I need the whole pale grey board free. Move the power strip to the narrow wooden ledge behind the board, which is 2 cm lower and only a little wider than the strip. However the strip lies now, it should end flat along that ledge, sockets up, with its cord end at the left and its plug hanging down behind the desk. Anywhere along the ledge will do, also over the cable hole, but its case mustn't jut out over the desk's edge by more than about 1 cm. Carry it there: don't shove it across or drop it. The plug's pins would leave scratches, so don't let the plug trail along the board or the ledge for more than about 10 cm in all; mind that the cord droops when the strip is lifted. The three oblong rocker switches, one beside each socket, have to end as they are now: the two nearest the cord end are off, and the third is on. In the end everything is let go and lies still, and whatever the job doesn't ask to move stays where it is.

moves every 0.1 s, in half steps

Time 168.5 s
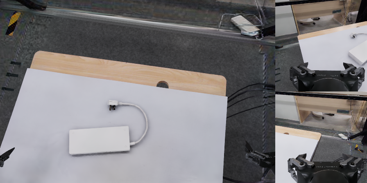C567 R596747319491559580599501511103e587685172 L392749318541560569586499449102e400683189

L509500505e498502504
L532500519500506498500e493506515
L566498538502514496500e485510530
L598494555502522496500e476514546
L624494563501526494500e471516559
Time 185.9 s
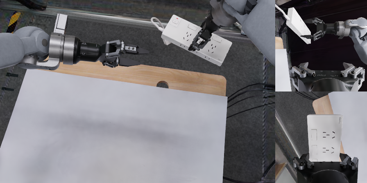C567 R545722393478595520454509411086e588621296 L506685356598521500521404480102e391608305

R510590521514484479490
R507612505507490487490
R506616497502496496490
R508614495504492498490 Le511490505
R507614491506486495490 Le511490507
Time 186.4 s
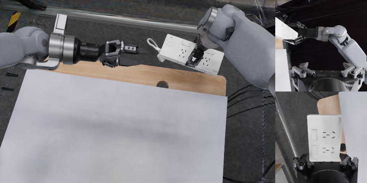C567 R545750392482596523465516408086e581635297 L506685356598521500520404480102e392607305

R505610485506478495490
R502604482506474495490
R509586485506480495490
R507572491506486497490
R506548497506490497490
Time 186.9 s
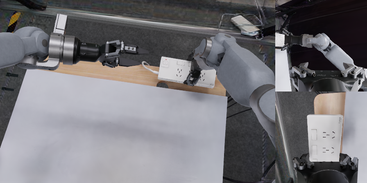C567 R544772387479595523483520403086e575649296 L506685356598521500521404480102e392607305

R506534499504494498490
R507514505
R507504507
R505498508
R503498508
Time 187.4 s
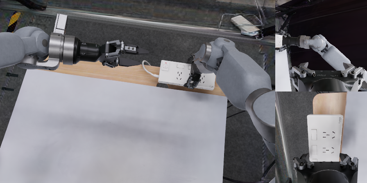C567 R545776387479595523485520403086e573652295 L506685356598521500521404480102e392607306

R503498506
R503498506
R503498506
R502498504
R500498504
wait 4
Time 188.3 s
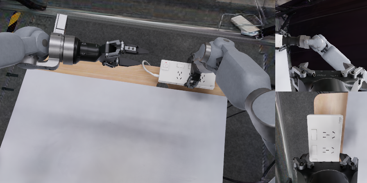C567 R545776387480595524485521403086e573652296 L506685356598521500521404480102e393607306

R500504500
R500510498
R500512496
R499516494
R500516496
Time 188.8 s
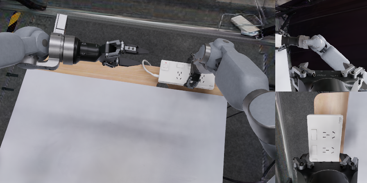C567 R545777388480595525485522404086e571653295 L506685356598521500521404480102e393607306

R499514494
R499514494
R500516496
R499514494
R501516494e497516492
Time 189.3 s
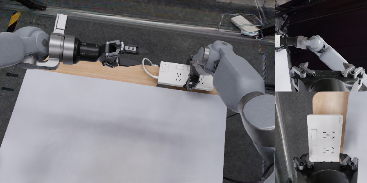C567 R545780388480595525486522404086e569656295 L506685356598521500521404480102e393607306

R502518496
R497514494
R498510496
R500510496
R500512496
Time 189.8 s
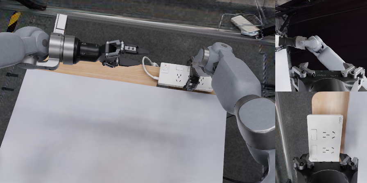C567 R545782387480595525485522404086e567659294 L506685356598521500521404480102e393607306

R499512494
R500510496
R500510496
R500510496
R499510494
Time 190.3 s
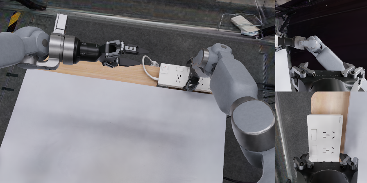C567 R545784388480595525485522404086e564661293 L506685356598521500521404480102e393607306

R499512494
R500512496
R500508496
R500506496e510502497
R501506494e514502497
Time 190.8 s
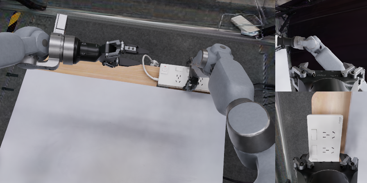C567 R545784388480595525486522404086e561663293 L506685356598521500521404480102e393607306

R499506492e514500499
R501506492e512498499
R500500500
hold
hold
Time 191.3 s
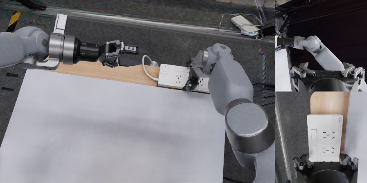C567 R545785388480595524485521403086e561663293 L506685356598521500521404480102e393607306

hold
R500500500502500500514e512496501
R500500500502500500507e512496501
hold
hold
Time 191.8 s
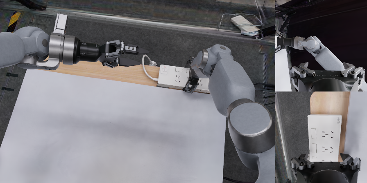C567 R545785387480595525485522404093e562663293 L506685356598521500521404480102e393607306

hold
hold
hold
hold
hold
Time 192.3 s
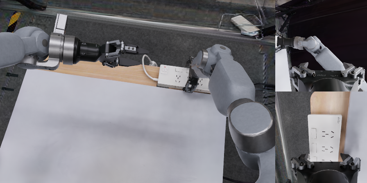C567 R544785388480595525485522404093e562663293 L506685356598521500521404480102e393607306

hold
R502488498
R503474494
R507448489
R504432484
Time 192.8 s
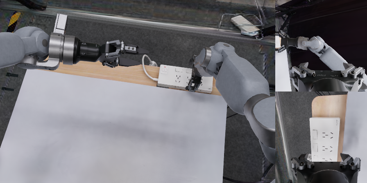C567 R547778386481595525484522404093e575654293 L506685356598521500521404480102e393607306

R504420480
R504416478
R500430482
R499446488
R495474492
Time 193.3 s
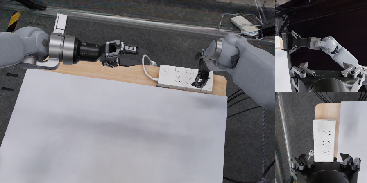C567 R549761383480595525485522404093e590641292 L506685356598521500521404480102e393607306

R496492498
R496500498
R496500498
R496502498
hold
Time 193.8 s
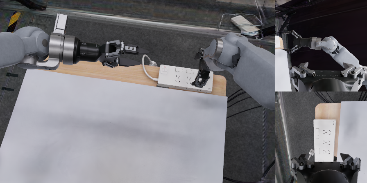C567 R549760383480595525485522404093e591640292 L506685356598521500521404480102e393607306

hold
hold
hold
hold
hold
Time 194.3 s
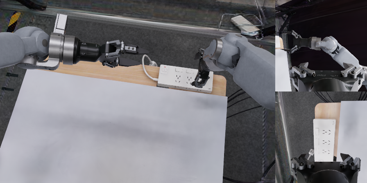C567 R549761382480595525485522404093e591640292 L506685356598521500521404480102e393607306

hold
hold
hold
hold
hold
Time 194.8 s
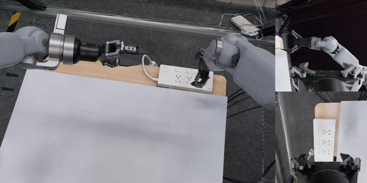C567 R549761382480595525485522404093e591640292 L506685356598521500521404480102e393607306

done
